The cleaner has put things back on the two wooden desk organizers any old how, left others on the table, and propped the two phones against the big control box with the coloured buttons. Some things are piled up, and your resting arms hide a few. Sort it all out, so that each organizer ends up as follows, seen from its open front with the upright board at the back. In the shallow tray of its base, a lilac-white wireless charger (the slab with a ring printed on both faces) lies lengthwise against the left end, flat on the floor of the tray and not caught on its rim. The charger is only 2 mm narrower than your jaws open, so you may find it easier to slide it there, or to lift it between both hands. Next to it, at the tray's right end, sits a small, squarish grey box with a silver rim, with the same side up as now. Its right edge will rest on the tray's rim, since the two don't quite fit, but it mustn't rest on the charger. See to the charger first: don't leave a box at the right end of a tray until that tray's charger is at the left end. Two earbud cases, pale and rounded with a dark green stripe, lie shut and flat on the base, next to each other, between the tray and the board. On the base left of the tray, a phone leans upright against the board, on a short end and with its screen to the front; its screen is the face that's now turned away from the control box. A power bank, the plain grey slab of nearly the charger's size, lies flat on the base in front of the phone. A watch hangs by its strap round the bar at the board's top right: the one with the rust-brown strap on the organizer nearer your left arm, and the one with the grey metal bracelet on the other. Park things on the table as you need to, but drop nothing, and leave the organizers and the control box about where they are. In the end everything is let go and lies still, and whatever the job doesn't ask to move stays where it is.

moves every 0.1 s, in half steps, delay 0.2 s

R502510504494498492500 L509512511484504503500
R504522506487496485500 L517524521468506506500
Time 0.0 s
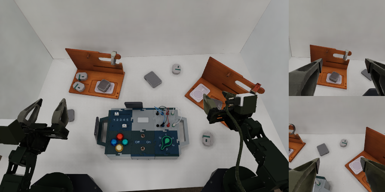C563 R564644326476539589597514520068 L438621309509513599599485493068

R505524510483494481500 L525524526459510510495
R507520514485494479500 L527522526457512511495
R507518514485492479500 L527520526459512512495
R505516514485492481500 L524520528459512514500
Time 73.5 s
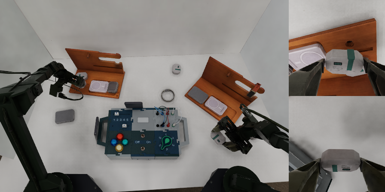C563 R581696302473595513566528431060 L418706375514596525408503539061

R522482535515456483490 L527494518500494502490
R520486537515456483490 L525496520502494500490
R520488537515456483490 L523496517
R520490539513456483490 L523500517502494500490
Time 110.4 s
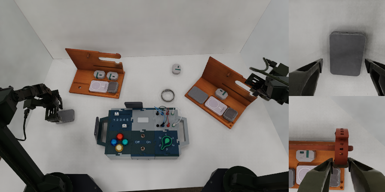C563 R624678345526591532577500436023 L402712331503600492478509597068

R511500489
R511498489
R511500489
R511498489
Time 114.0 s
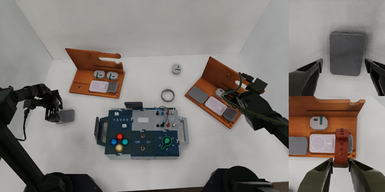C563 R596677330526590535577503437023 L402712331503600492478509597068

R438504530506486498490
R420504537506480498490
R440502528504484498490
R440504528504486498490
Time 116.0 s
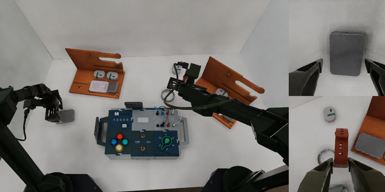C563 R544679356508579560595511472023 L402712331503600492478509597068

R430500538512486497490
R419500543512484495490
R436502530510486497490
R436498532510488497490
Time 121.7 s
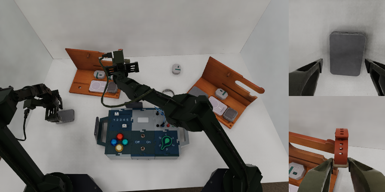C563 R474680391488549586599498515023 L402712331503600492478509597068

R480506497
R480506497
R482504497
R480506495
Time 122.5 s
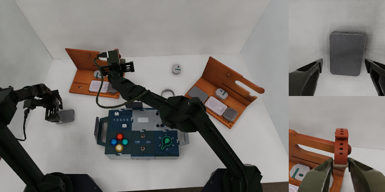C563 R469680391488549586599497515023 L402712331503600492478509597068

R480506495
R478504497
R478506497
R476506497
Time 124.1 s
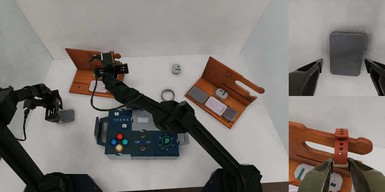C563 R462686393489550586599497515023 L402712331503600492478509597068

R494502496
R494502496
R496502496
R496502496
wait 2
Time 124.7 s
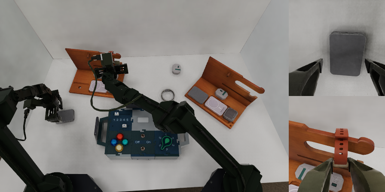C563 R462686392488549586599497515023 L402712331503600492478509597068

hold
hold
R500502500498500500522
R500502500498500500522
R500502500500500500516
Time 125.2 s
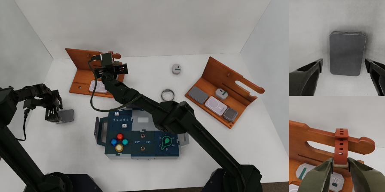C563 R462686392488549586599497515025 L402712331503600492478509597068

hold
hold
hold
hold
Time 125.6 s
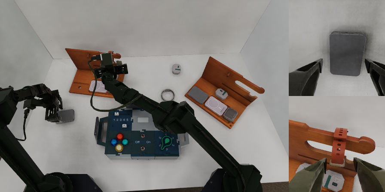C563 R462686392488550586599497515044 L402712331503600492478509597068

R500492494
R501482490
R503476482
R501460480
R501450478504500504500
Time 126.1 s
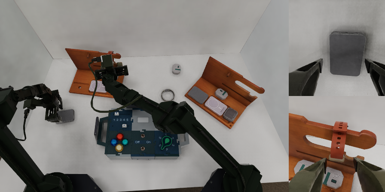C563 R462689391489551585599496516044 L402712331503600492478509597068

R503448478504500504500
R503452478
R501452478
R505452480504500504500
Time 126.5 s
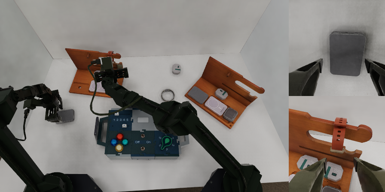C563 R463686386488551585599496516044 L402712331503600492478509597068

R505454478
R505456482
R503458484
R507456476493510516500
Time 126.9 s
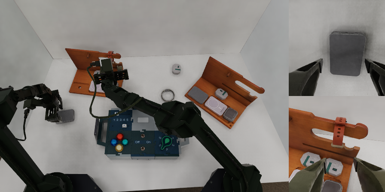C563 R463683382488551585599496516044 L402712331503600492478509597068

R512456469484518525500
R516458465480522531500
R520462463478524533500
R524466461476524533500
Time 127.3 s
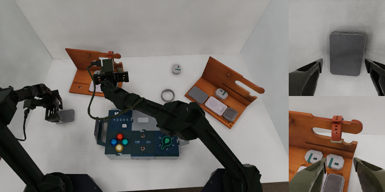C563 R464680377489555583599505510044 L402712331503600492478509597068

R526466464476526531500
R526468464476528529500
R526472462476528529500
R528470462476528529500
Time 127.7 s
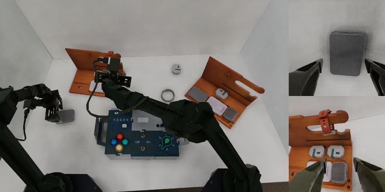C563 R468678371490565576597523493044 L402712331503600492478509597068

R526472462476528527500
R528472464476530525500
R528474464476532525500
R530476464477534523495
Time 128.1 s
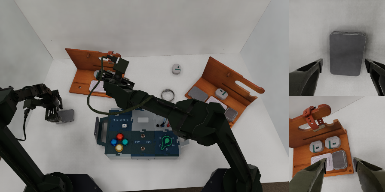C563 R472676364492574567589535472044 L402712331503600492478509597068

R530476464477534523495
R530476464479534521495
R532476466479534521500
R532478466479534519500
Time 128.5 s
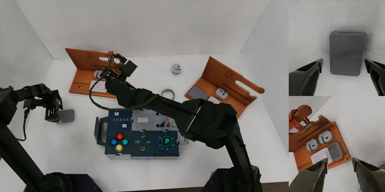C563 R477674357494582557576541450039 L402712331503600492478509597068

R532480464477534517500
R534480468477536517500
R536482466477538515500
R536482470477540513500
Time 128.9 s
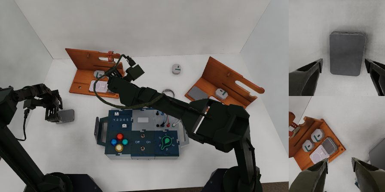C563 R480672350495588547559541430038 L402712331503600492478509597068

R536484468477540513500
R538484468479540511500
R538486468479540511500
R536488466479540509500
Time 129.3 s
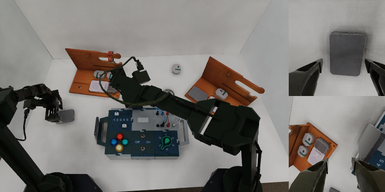C563 R485670343498593536538534414038 L402712331503600492478509597068

R536492466480540507500
R527494480486526505500
R523502485486524503500
R521508487486526503500
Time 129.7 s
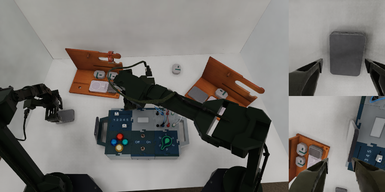C563 R489669337500597526515525404038 L402712331503600492478509597068

R523512489486528503500
R518516493490518501500
R514516499496510500500
R512518503
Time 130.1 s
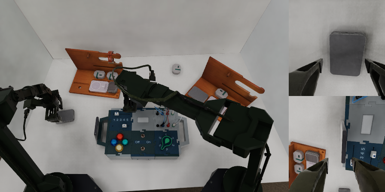C563 R491670334500598519502519402038 L402712331503600492478509597068

R510520505
R510524505
R510522505
R512518503
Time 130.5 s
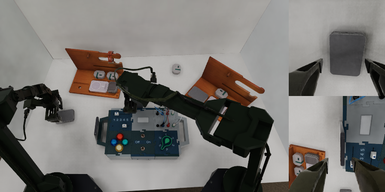C563 R491671334500598518499518402038 L402712331503600492478509597068

R512516503
R512514503
R512514505
R512514503
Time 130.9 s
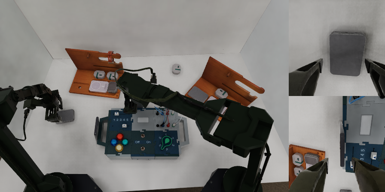C563 R491672334500598518499518402038 L402712331503600492478509597068

R508512502
R506508502
R504504502
hold
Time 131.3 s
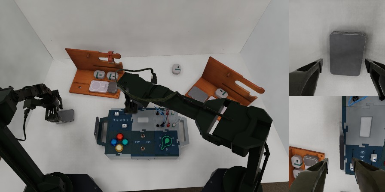C563 R492674334501598518499518402038 L402712331503600492478509597068

hold
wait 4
R496500500 L502504504502502502500
R494502500500498502500 L502508508
R494502500 L504510508504502502500
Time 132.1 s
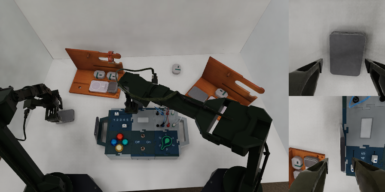C563 R493674334501598517498517402038 L402712331502600492478508597068

R490500499500496502500 L506514504
R490502497500494502500 L506518502
R488504497502494502500 L508520498
R486502499502494502500 L506520496
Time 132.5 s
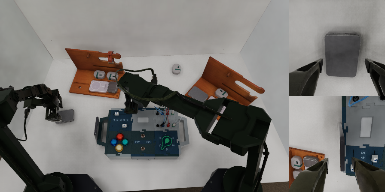C563 R492675334501599517498517401038 L402712333501600495479505598068

R488504497502494502500 L506516496
R486506495500494502500 L504512496
R488506493 L506508494496500498500
R492510494 L507508490494500498500
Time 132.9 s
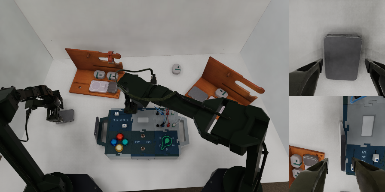C563 R491675335499598518499518402038 L402715333501600495479505598068

R492510494500494498500 L507508488494500498500
R494512494 L506506492
R494514494 L504510492
R494512498500496498500 L504512492496500498500
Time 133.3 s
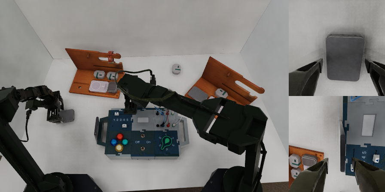C563 R491677334499598517500517402038 L402715332501600493479507597068

R494516496 L504514492
R494514496498496498500 L504514492
R494514498 L504510494
R496514498498498498500 L504508496500500500500
